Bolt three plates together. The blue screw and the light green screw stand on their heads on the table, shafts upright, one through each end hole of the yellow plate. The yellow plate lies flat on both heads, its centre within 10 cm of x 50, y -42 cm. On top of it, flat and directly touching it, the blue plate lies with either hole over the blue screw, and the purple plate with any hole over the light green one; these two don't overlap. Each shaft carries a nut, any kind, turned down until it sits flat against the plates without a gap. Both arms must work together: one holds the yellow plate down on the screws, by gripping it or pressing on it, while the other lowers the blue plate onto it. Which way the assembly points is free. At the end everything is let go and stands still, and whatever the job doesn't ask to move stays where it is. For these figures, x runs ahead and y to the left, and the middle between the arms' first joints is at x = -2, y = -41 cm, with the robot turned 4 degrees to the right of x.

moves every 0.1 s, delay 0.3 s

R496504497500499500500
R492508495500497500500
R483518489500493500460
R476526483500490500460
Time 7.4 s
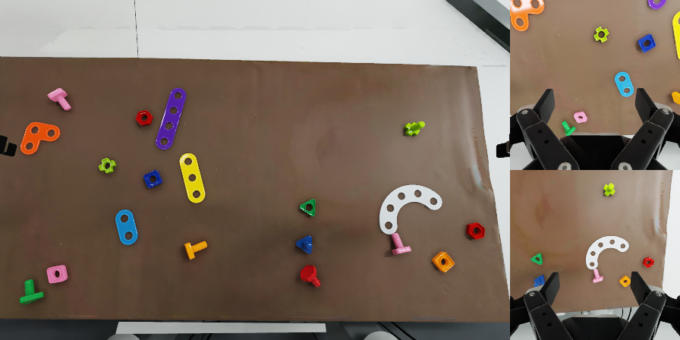C581 R610602271502600504600498491087e605557152 L390612275498600501599502489087e400559156

R476525481501490500460
R475526475501489500475
R474526472501488500491
R473528469502486501500
R472529469502486501500
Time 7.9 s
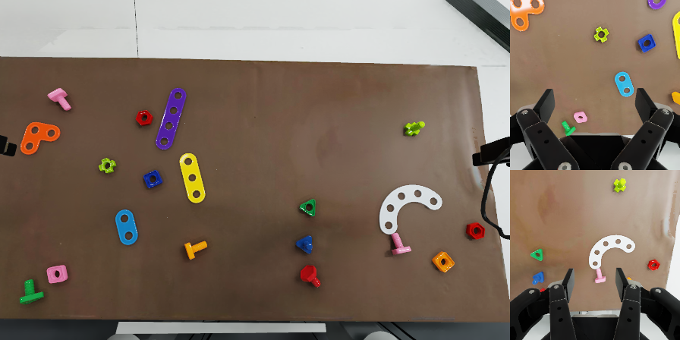C581 R603610269502600502600498499047e605556150 L390612275498600501599502489087e400559156

R472531468502486501500
R471531468502486501500
R470531469502486501500
R470531469501486501500
R471530470501486501500
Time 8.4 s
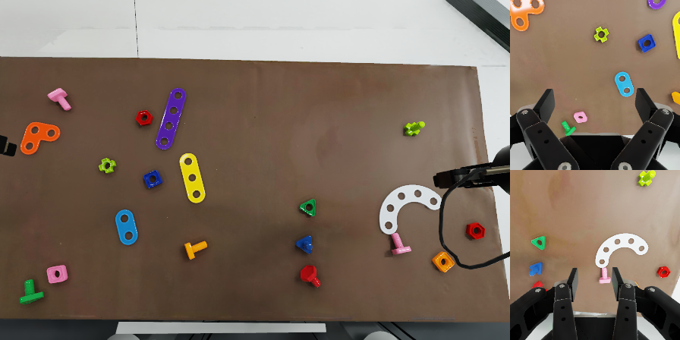C581 R592622261501600501599498515046e605555142 L390612275498600501599502489087e400559156

R471530470502487502500
R471530471502487502500
R470530470502487502500
R470529470501486503500
R469529470501486503500
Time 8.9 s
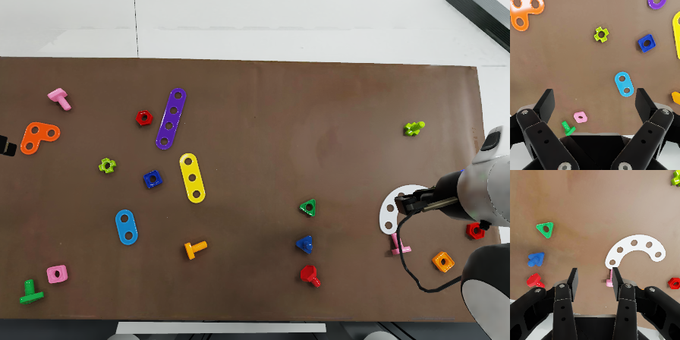C581 R581634253502600501595498531046e604555137 L390612275498600501599502489087e400559156

R469529471501487503500
R469529471501487503500
R469528471501487503500
R470528471501487503500
R470528472501487503500
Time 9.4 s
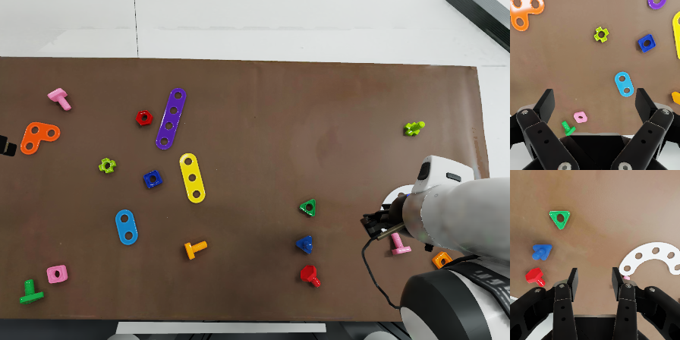C581 R569647245502600500588498547046e604555134 L390612275498600501599502489087e400559156

R471528472501487503500
R470528473501487503500
R472529475501487503500
R475529478501488503500
R479527481500490503500
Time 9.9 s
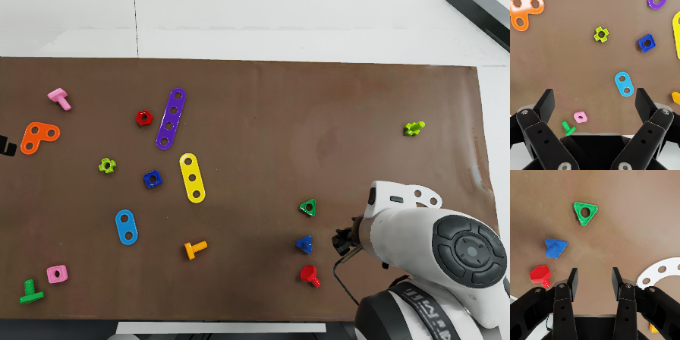C581 R558659237502600500580499560046e603555134 L390612275498600501599502489087e400559156

R483522486500492503500
R487519491500493502500
R489518494499494502500
R491517496499495502500
R492515497499496502500
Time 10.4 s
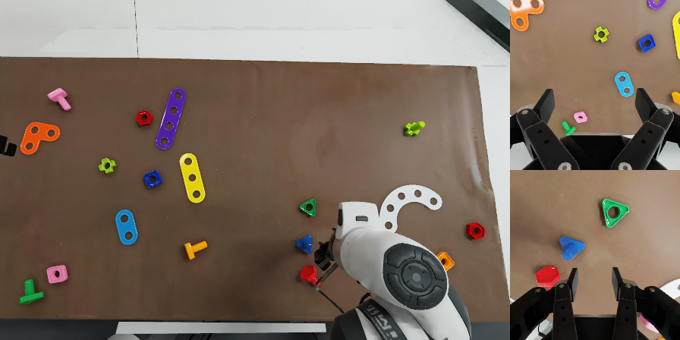C581 R551669230502600501571498570046e602555134 L390612275498600501599502489087e400559156

R492514497500496502500
R492512497500496502500
R493511497500496502500
R495511497500497502500
R495510498500497502500
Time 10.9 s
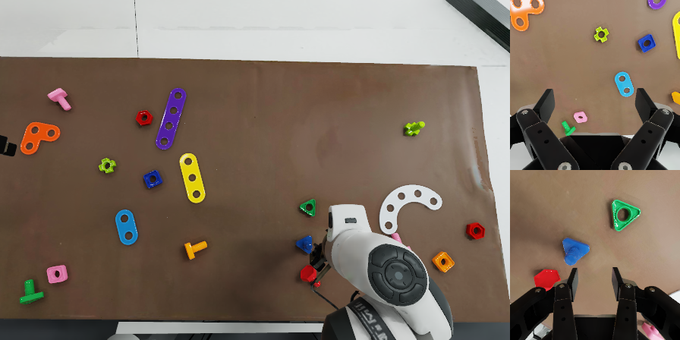C581 R549673229502600500569499573046e601555136 L390612275498600501599502489087e400559156

R496508499500498502500
R496505499
R496503499
R496503499
R496502499
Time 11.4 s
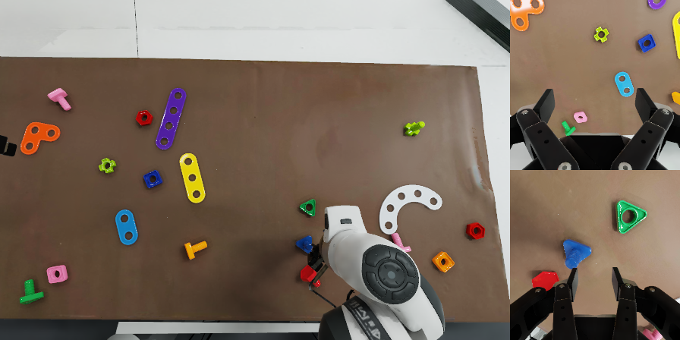C581 R549676229502600500567499574046e600555137 L390612275498600501599502489087e400559156

R496502498
R497502498
R498501499
hold
hold
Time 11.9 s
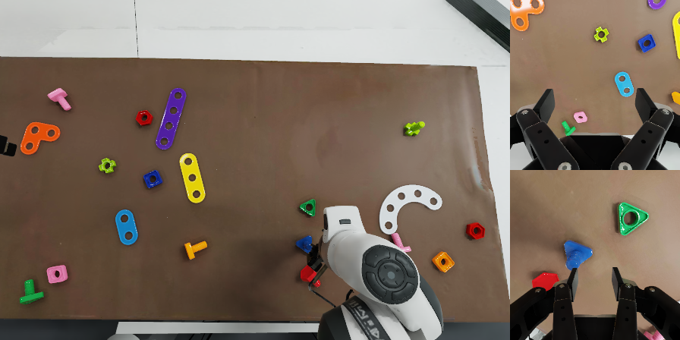C581 R548676229500600500566500575046e600555137 L390612275498600501599502489087e400559156

hold
R497500496
R493500492
R488506486
R486511483
R488512484
R493515489
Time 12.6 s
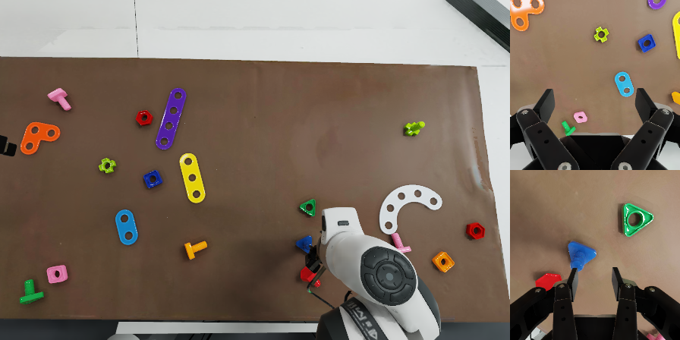C581 R545677226500600500565501576046e600555137 L390612275498600501599502489087e400559156

R497515495
R499514499
R499511500
R499509500
R500509500
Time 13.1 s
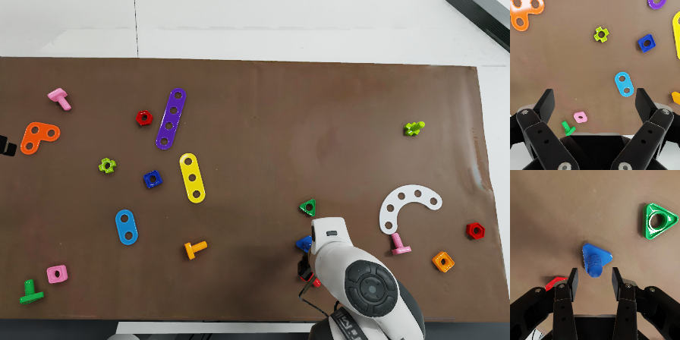C581 R543682223499600500564501577046e599555138 L390612275498600501599502489087e400559156

R500508500
R500508500
R500508500
R500506500
R500504500
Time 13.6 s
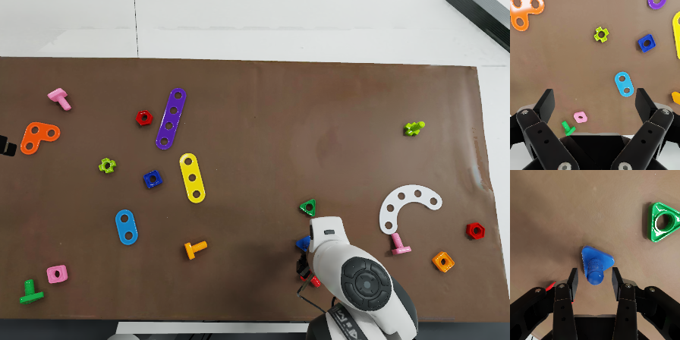C581 R543686223499600499565501576046e598556140 L390612275498600501599502489087e400559156

hold
hold
R501500501501501499460
R501500501501500499460
R502500501501500499460
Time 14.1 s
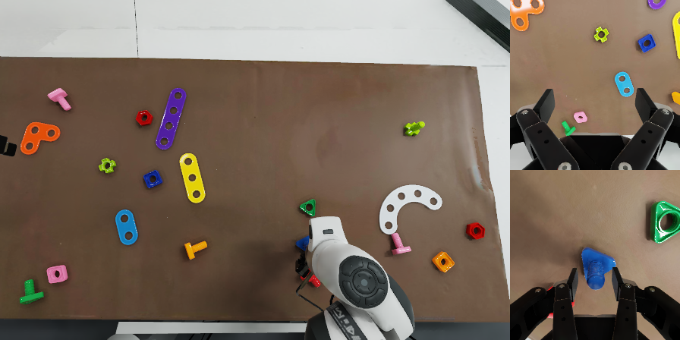C581 R542687223499600499566501575046e597556141 L390612275498600501599502489087e400559156

R502500501500500499470
R502500501500500499479
R502500501500499499479
R502500501500499499479
R502500501
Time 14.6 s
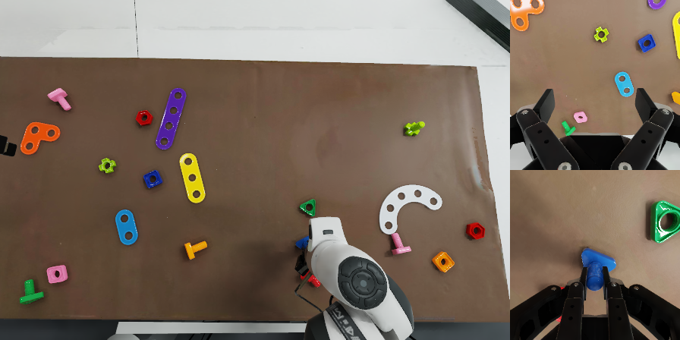C581 R542687223499600500566501575021e597556141 L390612275498600501599502489087e400559156

hold
hold
hold
hold
hold
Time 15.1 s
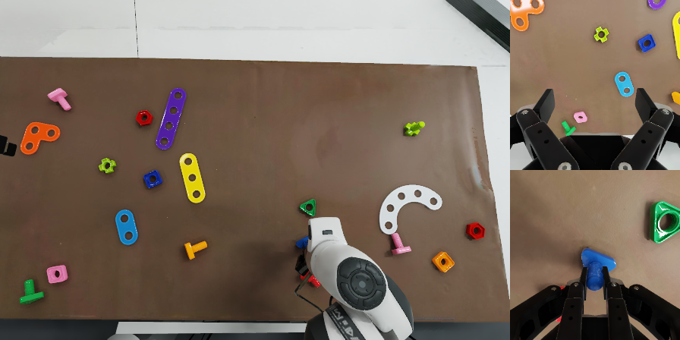C581 R543687223500600500566500575021e597556141 L390612275498600501599502489087e400559156

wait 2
R501494500
R501488500
R500470501
R499453501
R489437506502502501490
R480428510502504502490
R470442514502506502490
R461461516502507502490
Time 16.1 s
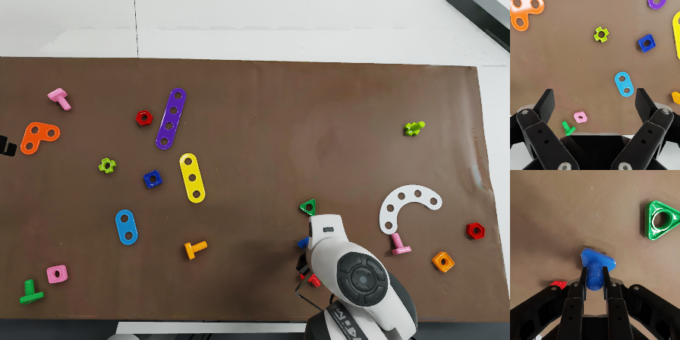C581 R542678225501600498567500574021e598555140 L390612275498600501599502489087e400559156

R455479517501507501490
R451493519500507501490
R449500523499507500490
R448502526498507500490
R448502527498507501490
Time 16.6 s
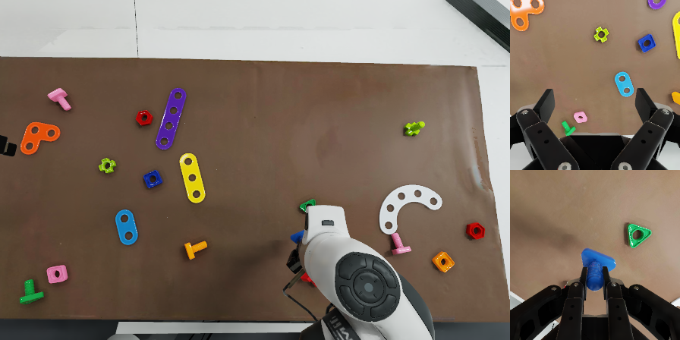C581 R532664231500600501573499568021e597556140 L390612275498600501599502489087e400559156

R447500527498507501490
R448498526499507501490
R447497525499507501490
R447496524499507501490
R447496524499507501490
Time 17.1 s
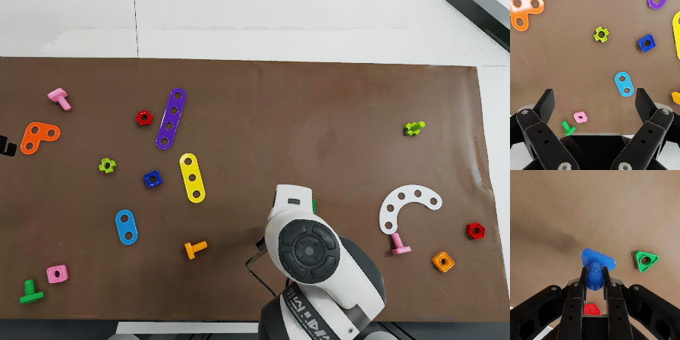C581 R516666240500600500580499560021e589560154 L390612275498600501599502489087e400559156

R447501524500507501490
R447507524500507501490
R449511522499507501490
R458522517499506501490
R468528513499506501490
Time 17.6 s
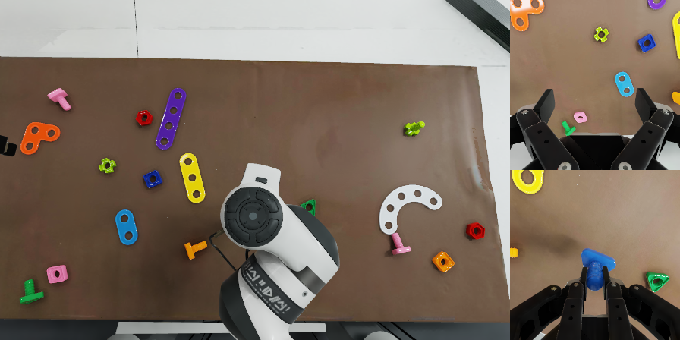C581 R499667250501600501586499550021e580567168 L390612275498600501599502489087e400559156

R476529509500505501490
R482518506500504502490
R486513504501503502490
R488509502501502502490
R489508501502502502490
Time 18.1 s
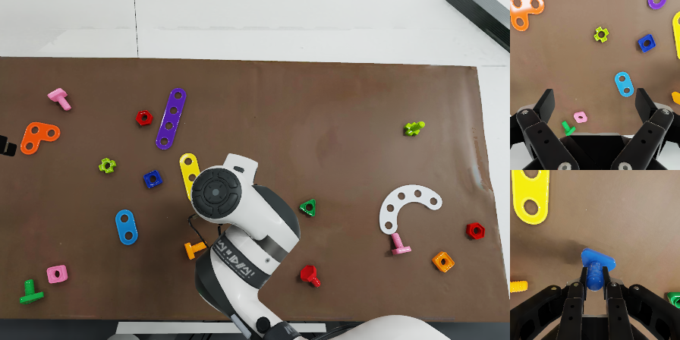C581 R492678254502600499590499544021e574574176 L390612275498600501599502489087e400559156

R489508500502502502490
R490508499502502502490
R490507499
R491506499
R492503498
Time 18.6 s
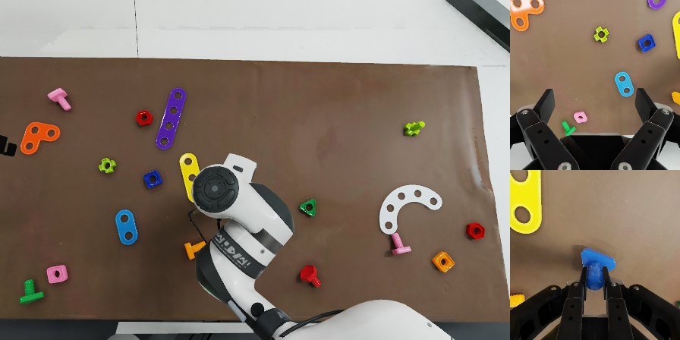C581 R491683255502600498591499541021e572577179 L390612275498600501599502489087e400559156

R492503498
R492504498
R492502498
R493500497
R493498497
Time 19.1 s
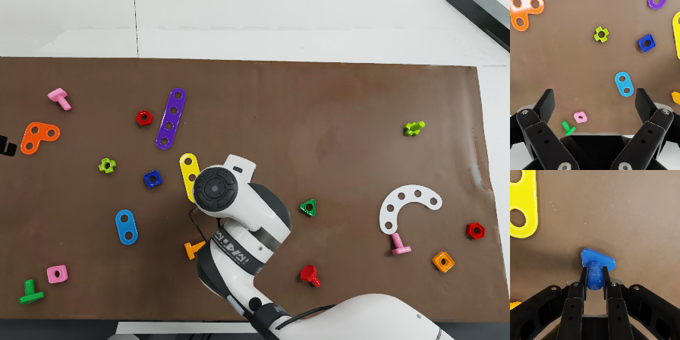C581 R491687255502600498592499540021e571578179 L390612275498600501599502489087e400559156

R493498497
R493498497
R493498497
R494498497
R497498497
R499498498
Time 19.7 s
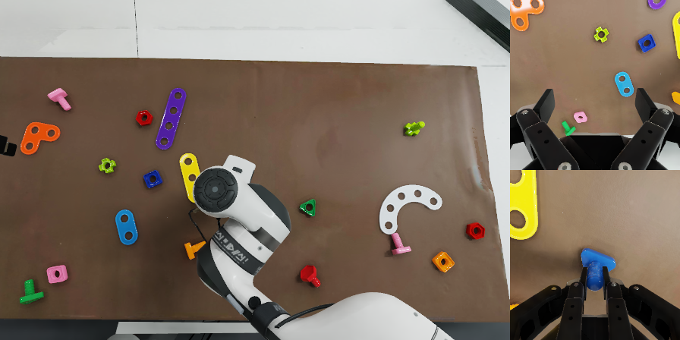C581 R490687255501600499592500540021e571578180 L390612275498600501599502489087e400559156

R500498498
R501498498
R501498498
R501498498
R501498498
R501498498
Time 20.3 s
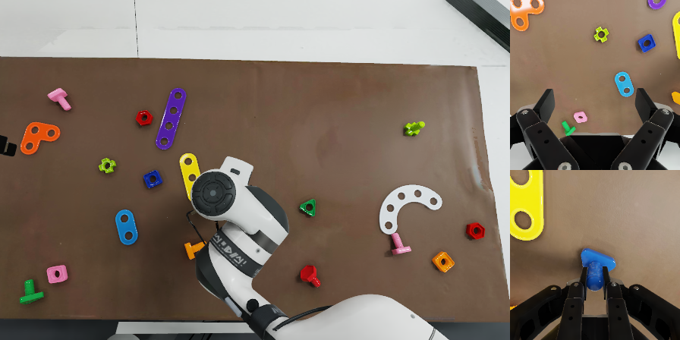C581 R489687255500600500591500540021e570578179 L390612275498600501599502489087e400559156

R501498499
R501498499
R500498500
hold
hold
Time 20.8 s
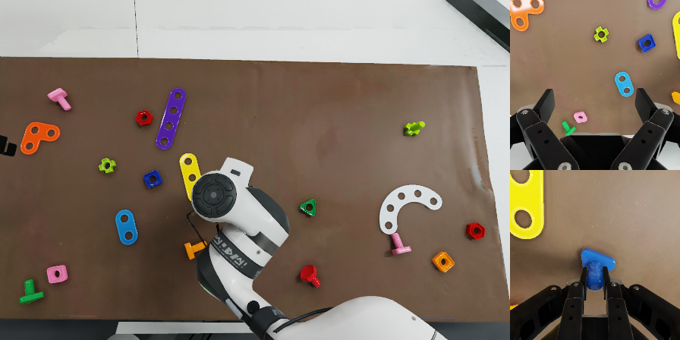C581 R489687254500600500591500540021e571578179 L390612275498600501599502489087e400559156

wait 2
R500501500
R500502499
R500503499
R500504499
R500503499499500500525
R499503500499500500525
R499502500499500500525
R499502500499500500517
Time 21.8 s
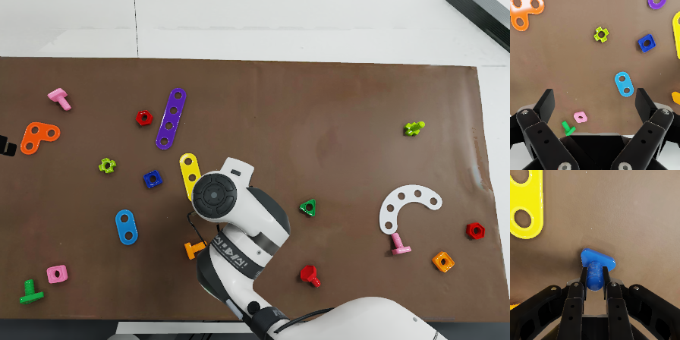C581 R489687254500600500591500540025e571578179 L390612275498600501599502489087e400559156

R499502500
R498502500
R498502500
R498502501
R498502501
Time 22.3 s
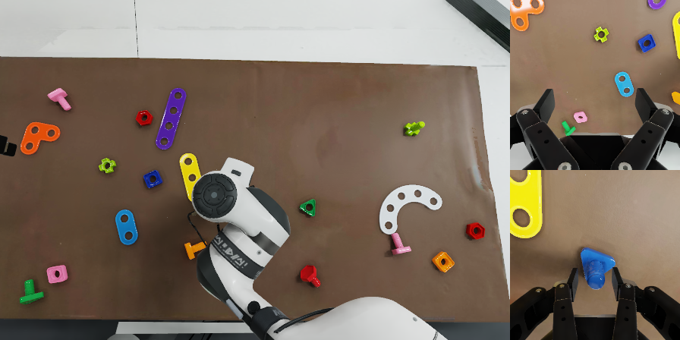C581 R489687254500600500592500540046e571578179 L390612275498600501599502489087e400559156

R498502501
R498502502
R498502502
R498501502
R498500502
R498500502
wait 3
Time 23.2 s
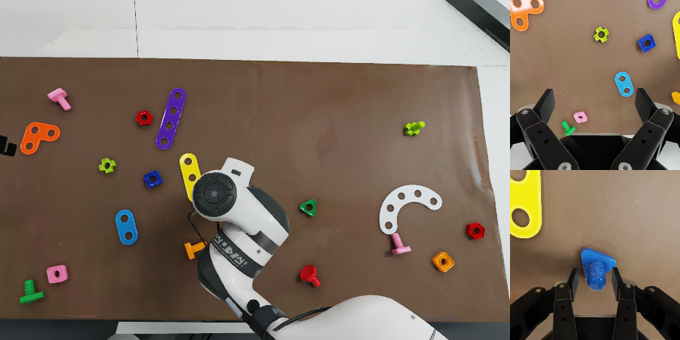C581 R489688254500600500592500540046e571578179 L390612275498600501599502489087e400559156

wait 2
R500492499
R500485499
R506472501500501500500
R511461502500503501500
R515458502501503501500
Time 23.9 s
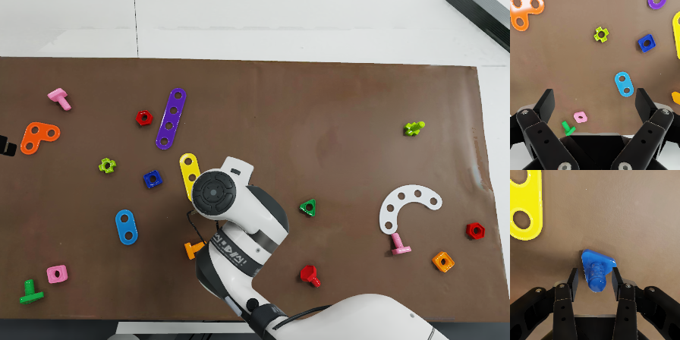C581 R489686255500600499592500540046e571578179 L390612275498600501599502489087e400559156

R529463506501506500500
R540472509501508500500
R549480512500509500500
R542489507500508500500
R543493505500508499500 L502502500
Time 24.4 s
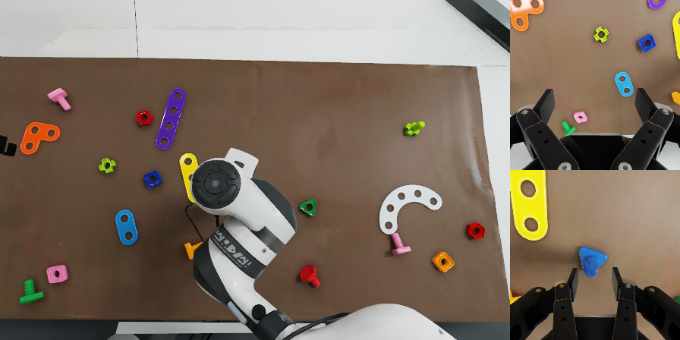C581 R494675259500600500594501534046e574575177 L390612275498600501599502489087e400559156

R545496504501508499500 L503504500
R549496505501509500500 L505506500501499500500
R541496503501508500500 L505506500
R543495505501509501500 L509511500503498500482
R544495506502509501500 L513515500504497500482
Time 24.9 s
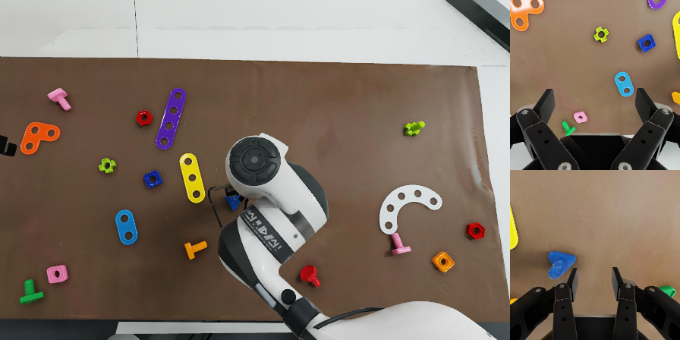C581 R507674265500600499597500525046e578573177 L390612275498600501599502489087e400559156

R548496508502510501500 L516519498505496499483
R540496505502508500500 L515515494504497499500
R540496505502509500500 L518516491505496499500
R541496505502509501500 L522518489506496499500
R546496507502510501500 L525522489507495499500
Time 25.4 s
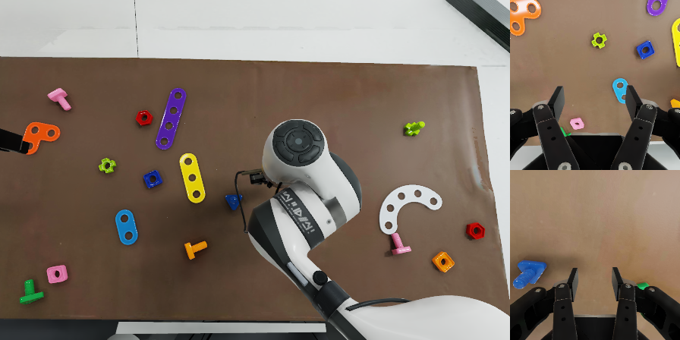C581 R522674271501600498599500514046e583571176 L393618277498600503600503491069e401559155

R539496504502509501500 L522518487506496499500
R540495505502509501500 L521520487506496499500
R541495506502509501500 L521521487507495499500
R545496507502510501500 L524523488508495499500
R537496504502508500500 L520518488506496499500
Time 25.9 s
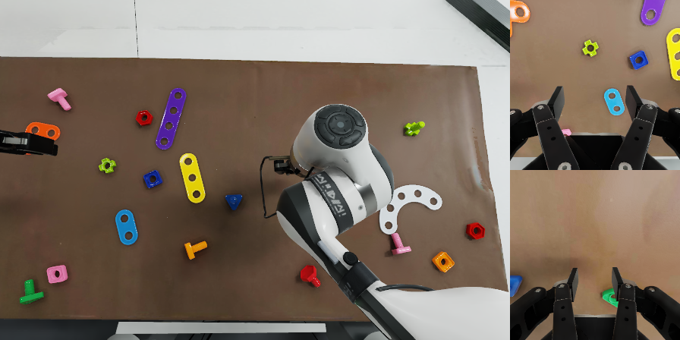C581 R536673276500600498600500503046e587569176 L400627277498600509600502496069e402558151

R539496505502509500500 L520519487506496499500
R540496505502509501500 L520519488507495500500
R544496507502511501500 L522522489507494500500
R537496505502509501500 L518518488506495500500
R538496505502509501500 L518518488506496501500
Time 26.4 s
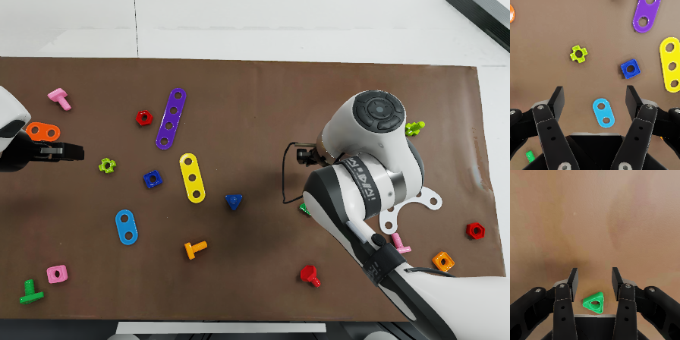C581 R551673282500600498600499493046e590569177 L408636277499599516600501501069e403558147

R539496506502510500500 L517519489507496501500
R543496509502511500500 L519521490508495501500
R535496506502509500500 L515516489507496502500
R535496508502510501500 L515517489507496502500
R536496510502510501500 L516517490507495502500
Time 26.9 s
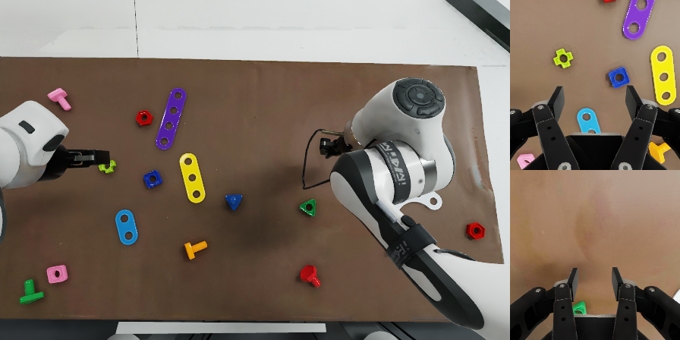C581 R564673286501600498599499483046e593569178 L415645277499598521600500505069e403557146

R541496514502511501500 L518520490508495502500
R534497512502510500500 L515516490506496502500
R535499513502510500500 L515517490506496502500
R536501515501510500500 L516518492507496501500
R540502518501512500500 L519521493507495501500
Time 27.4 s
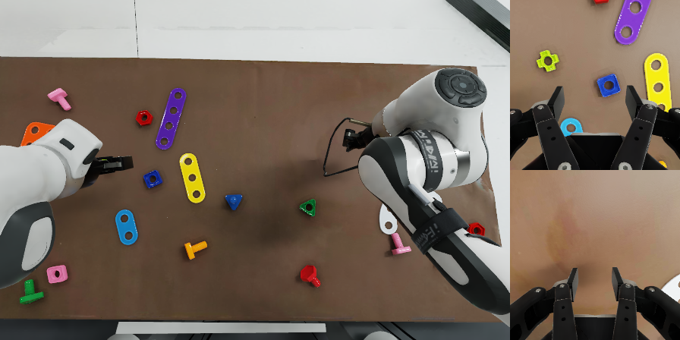C581 R580672291500600499596500472046e597569179 L423655276496596528599501511069e405557145

R533502516500510500500 L516518494506496501500
R534502516500511500500 L517520495506496501500
R536502517500511500500 L518522497506496501500
R540501518500512500500 L521527499507495501500
R533501515500510500500 L517523499505497501500
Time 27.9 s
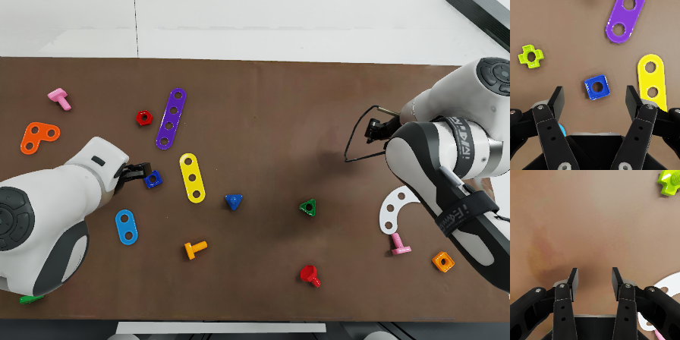C581 R593672296500600500592500462046e600571182 L429662274494594534599501516069e406557146

R535501515500510500500 L517525500505497501500
R536502516500511500500 L516525501506496501500
R541501518500512500500 L518528501506495500500
R534501515500511500500 L515523501505496500500
R536502516500511500500 L512523501504497500500
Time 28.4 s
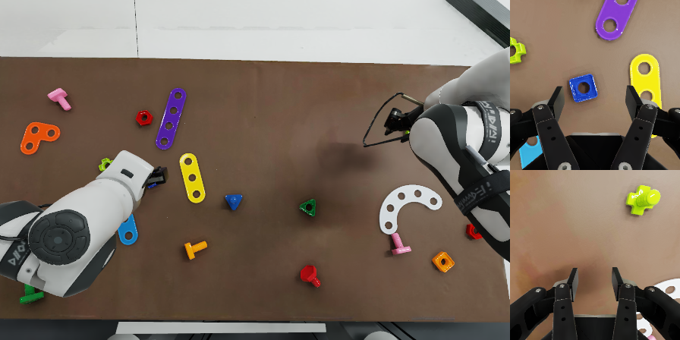C581 R605672301500600500589500454046e602574186 L435669273490591540598502520069e407558149

R535502517500511500500 L509521502504497500500
R535502517500511500500 L508520502505497500500
R531502515500510500500 L507517502504497499500
R527504513500509500500 L506516502503498499500
R522506511500508500500 L504513503503498499500
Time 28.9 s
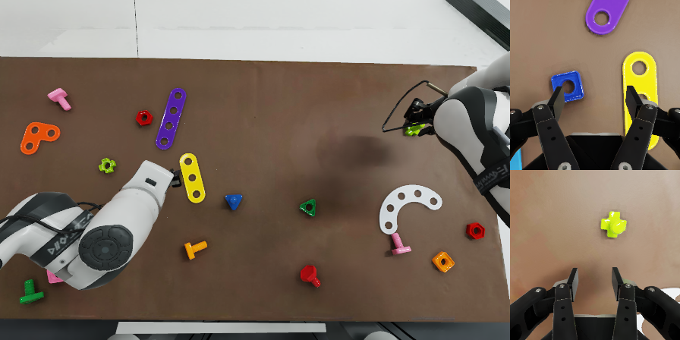C581 R618672306500600500583501444046e606578190 L440678273487589544597502524069e408559155

R518506509500508499500 L503511503503499499500
R516506507500507499500 L503509504
R514504506500506500500 L502507504502499499500
R512503505500506500500 L501506505
R511505504500506500500 L501505505502499500500
